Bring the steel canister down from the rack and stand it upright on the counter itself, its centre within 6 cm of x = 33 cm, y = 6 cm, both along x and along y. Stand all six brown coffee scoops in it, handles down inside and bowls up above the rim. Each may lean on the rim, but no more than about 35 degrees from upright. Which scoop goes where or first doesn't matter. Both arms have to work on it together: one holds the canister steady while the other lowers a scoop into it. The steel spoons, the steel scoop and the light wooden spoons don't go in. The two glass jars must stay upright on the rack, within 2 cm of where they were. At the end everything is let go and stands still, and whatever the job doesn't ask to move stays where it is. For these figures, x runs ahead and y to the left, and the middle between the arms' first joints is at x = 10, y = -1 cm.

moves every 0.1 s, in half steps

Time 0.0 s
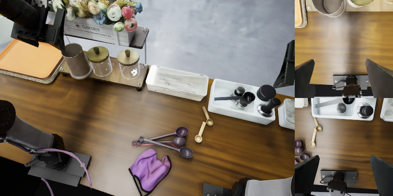C558 R595597321508588546598501480087 L424597360510588546597501477087

L495520503509502496500
L490538508519506492500
L482558504530510487500
L483560498539514483500
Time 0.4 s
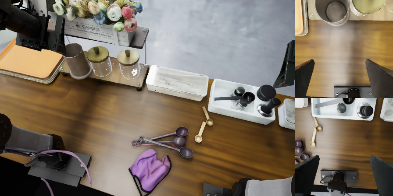C558 R595597321508588546598501480087 L420606363512582556598500478087

L496540489530516487500
L500544492528520486500
L499552506535520484500
L498546498528518486500
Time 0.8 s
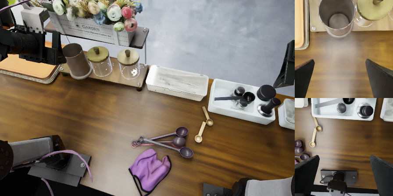C558 R595597321508588546598501480087 L417616364519570569597498475087

L503548495530520485500
L501548506540522485500
L503540497530520487500
L507548494527522484500
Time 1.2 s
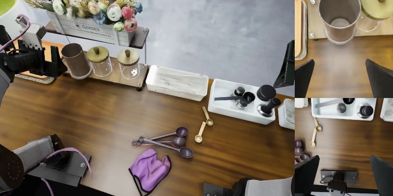C558 R595597321508588546598501480087 L414626366527556579595497470087

L503548505537522484500
L506542499530520485500
L511550494527522484500
L505550503537522484500
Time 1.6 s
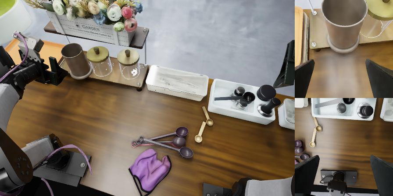C558 R595597321508588546598501480087 L411633368533536587594501465087

L507548496527520484500
L516564490518520478500
L512552499524520480500
L511556496520518477500
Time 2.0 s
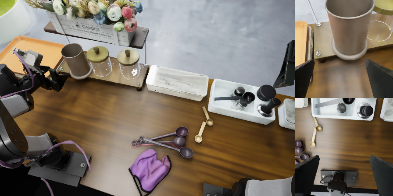C558 R595597321508588546598501480087 L408641371539517590591507459087

L524552497505516476500
L530534506497512478500
L527520513499510484500
L525514513499508488500
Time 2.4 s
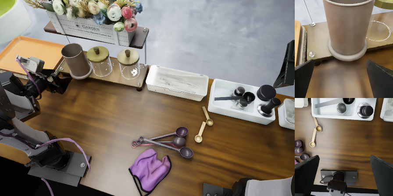C558 R595597321508588546598501480087 L410647373544511589590502456087

L525514511498506490500
L521510512498504492500
L517508513
L511508514501500496500
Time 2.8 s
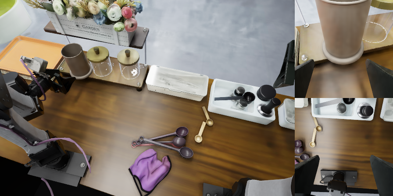C558 R595597321508588546598501480087 L412649375547509588588499453087

L510506516
L507506513
L504502509
L502496508
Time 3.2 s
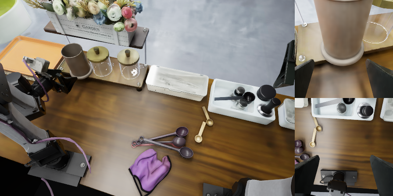C558 R595597321508588546598501480087 L413650376547509588588498453087

L501494506
L503494505
L503494505
L501494506
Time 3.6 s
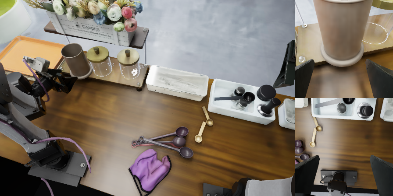C558 R595597321508588546598501480087 L414650376547509588588498453087

L501496504
L499496504
L499496504
L498496502
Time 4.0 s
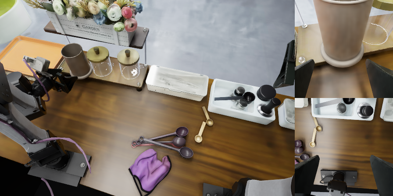C558 R595597321508588546598501480087 L414650376546509588589498453087

hold
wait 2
L512498516
L523500532
L525502540
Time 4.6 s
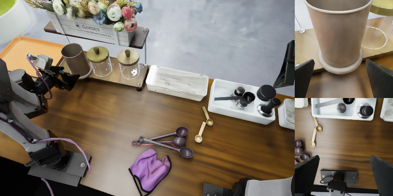C558 R595597321508588546598501480087 L417649379548508587587499451087

L517508539
L506506527
L505506523
L505504522
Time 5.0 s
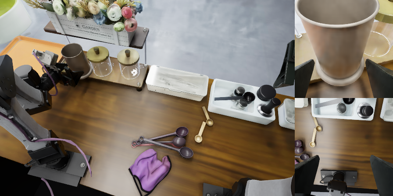C558 R595597321508588546598501480087 L419650384548508587588499452087

L507504521
L504504518
L503506516
L503506514
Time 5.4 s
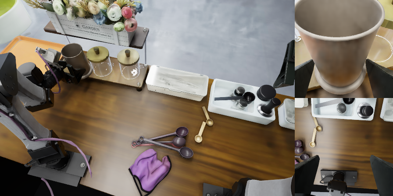C558 R595597321508588546598501480087 L421650387547508588588499453087

L505506515
L505504515
L503504512
L499504506
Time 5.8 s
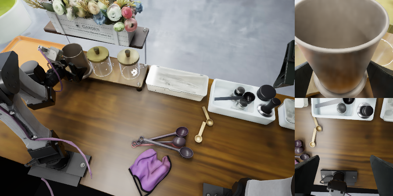C558 R595597321508588546598501480087 L422650389547508588588499453087

L498504502
L498504500
L498504500
L498504500
hold
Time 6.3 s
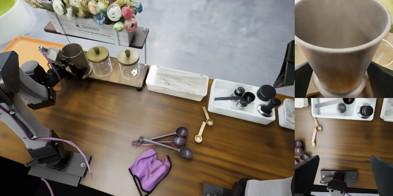C558 R595597321508588546598501480087 L421650390547509588588499453087

hold
hold
L498500500500500500479
L498500500500500500479
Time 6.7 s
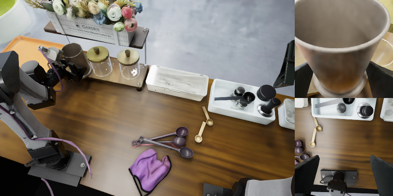C558 R595597321508588546598501480087 L421651390547509588588499453084

L498500500500500500483
L500500500500500500483
L500500500500500500483
L498492498
L497484497
R483510496500490500500 L496474493
R465522491498482498500 L495468485
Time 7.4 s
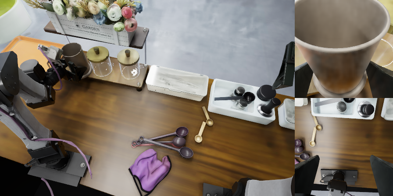C558 R594599321507589544598502481087 L421650390547510588588497453084

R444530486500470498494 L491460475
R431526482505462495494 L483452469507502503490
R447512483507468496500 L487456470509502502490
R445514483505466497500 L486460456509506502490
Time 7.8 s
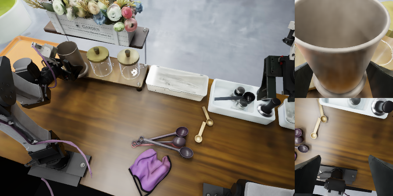C558 R585605318501590543600501497082 L418646387544511589590496456084

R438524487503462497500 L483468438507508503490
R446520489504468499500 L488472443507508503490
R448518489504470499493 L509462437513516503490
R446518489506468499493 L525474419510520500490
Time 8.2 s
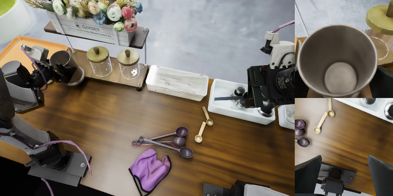C558 R577610316495591541599500513077 L415641380545507589589499455083

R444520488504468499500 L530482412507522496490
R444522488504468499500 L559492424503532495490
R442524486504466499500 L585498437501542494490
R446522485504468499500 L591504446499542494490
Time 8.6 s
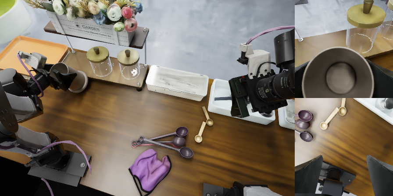C558 R568616314488592539596500529075 L420639372553504584584500447082

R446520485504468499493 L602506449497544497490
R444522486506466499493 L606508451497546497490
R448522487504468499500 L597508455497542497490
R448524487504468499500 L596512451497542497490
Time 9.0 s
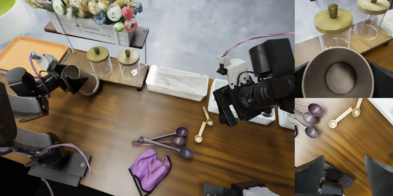C558 R559621311483592536589500545069 L433638368569503573573501431082

R446524487504468499500 L597516448495542497490
R450522486504470499500 L589520450493540497490
R448522485504470499493 L587524448493540497490
R446526485504468499493 L589528448491542498490
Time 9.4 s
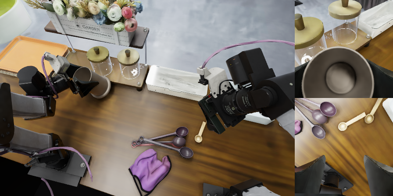C558 R550627309477592531580499559064 L447638363581502558558503419082

R450522486502470500500 L581530450489538498490
R450524486502470500500 L580534446488538501490
R500500500500500500500 L500500500500500500490
R500500500500500500500 L500500500500500500490
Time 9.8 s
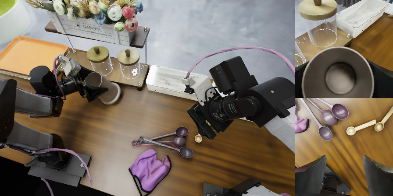C558 R545630307475593528574499567062 L455641360588504548548498412082

R501496504 L487492505
R493494504 L498492498
R497494505 L500492498
R497494505502500502486 L501492494500502508490
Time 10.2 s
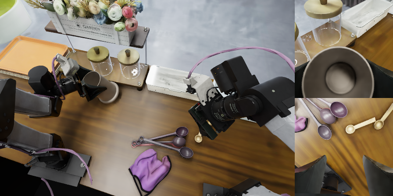C558 R545630307475593528574499567059 L454641361587505549550497413082

R497494505502500502486 L504492491496504517490
R497494505502500502492 L507490484496506529490
R497494505 L511488485504510538490
R482502502502492502500 L512482489511512543490
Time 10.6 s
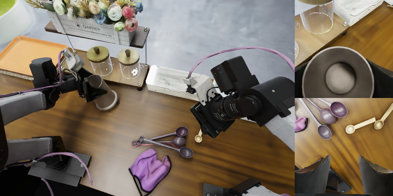C558 R545630307475593528574499567048 L455644356586525544548485414082

R469510499502484502500 L512478497514512544490
R453522490500474500500 L534472497522522536490
R447536483498470498500 L558468496528534525490
R457536481495474497500 L556472494523532513490
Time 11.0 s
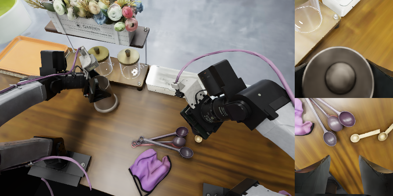C558 R537632307471592527566499575048 L462643353585540534539494408082

R459536480495472497500 L563482486516532507490
R455536481495470497500 L571488479511534504490
R459534480495472497500 L569484477509532502490
R457538479495470497500 L570482475508534500490
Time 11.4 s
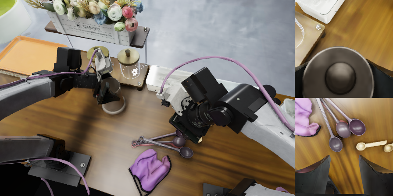C558 R530637305469592523555498584048 L472644350588544520524496403082

R450538478496466499500 L574482472508534500490
R457534479496470499500 L566482473508530498490
R458542476493470497500 L567484469507530496490
R454548477495468497500 L571484468507532496490
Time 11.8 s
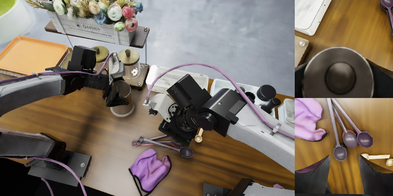C558 R522642304466592518542498591048 L483645345589546506509496400082

R462546477495472497500 L562482472507528494490
R479554480493478497500 L562480472509528494490
R489556486496486499500 L562480472509526492490
R493558485495488497500 L564480472509528492490
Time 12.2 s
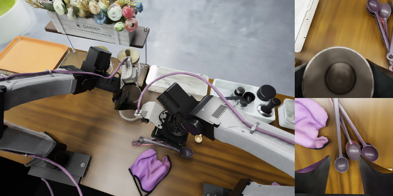C558 R518649303465592515534498594048 L492646340588547495496497400082

R498542482493490497500 L543480481507520492490
R501532485495492497500 L535478484507516492490
R499526488496494499500 L533478485507516492490
R499528488496494499500 L535478484506516490490
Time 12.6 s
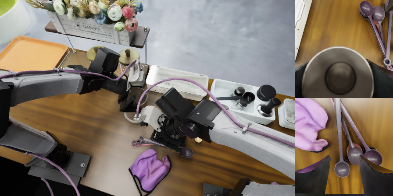C558 R517653303465593514533498594048 L497646337588547489489497401082

R501528487496494499500 L532478487506516490490
R501524487496494499500 L528478488504514491490
R501522485496494499500 L528476488504514491490
R501520487496494499500 L528476486504514491490
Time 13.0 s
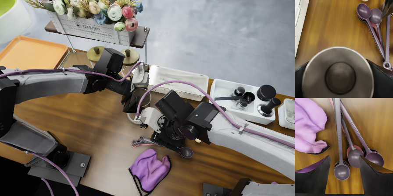C558 R518656303465593514533498594048 L500647336587547486485497401082

R501522487496494499500 L528476486506514490490
R501520487496494499500 L524476487504514491490
R501516487496496499500 L518476490504512491490
R501512487496496499500 L515476493504510491490
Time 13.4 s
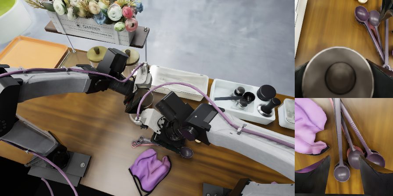C558 R518657303465593514533498595048 L502646335587547484483497401082

R501512487496496499500 L512478491504510491490
R501512487496496499500 L512478491504510491490
R501512487496496499500 L510478492504510491490
R500508490496496499500 L510476492504508491490
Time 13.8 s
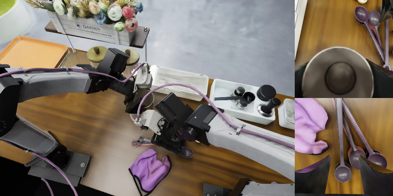C558 R518658302466593513532499595048 L502646335587547483482498402082

R498504492 L510478492502508491490
R499502496 L507482492503506493490
L505486495503504495490
L502490498
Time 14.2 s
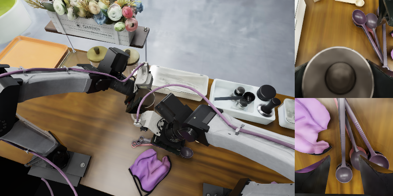C558 R517658301465593512531500595048 L503645334587545481480498402082

L502492500
L500492500
L500492500
L500492500
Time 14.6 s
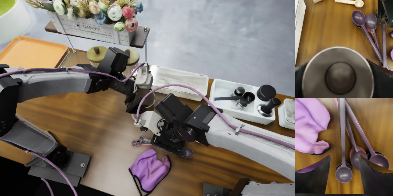C558 R517658301465593511531500595048 L504644334588544481479499402082

L500494500
hold
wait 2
L496514499496500501490
L495524497494498499490
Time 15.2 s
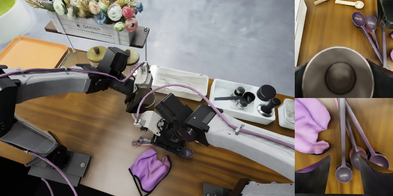C558 R517658301465593511531500595048 L504643334588543482479501402082

L493532495492498502490
L485542489485498505490
L480554484482498510490
L483556485483498508490
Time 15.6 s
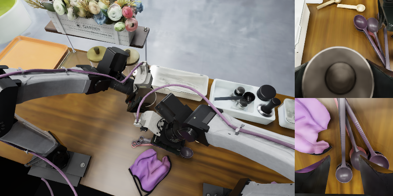C558 R517658301465593511531500595048 L505643335589541482478504402082

L483556489486498509490
L486550493486498509490
L489540498487498507490
L489536498489498506490
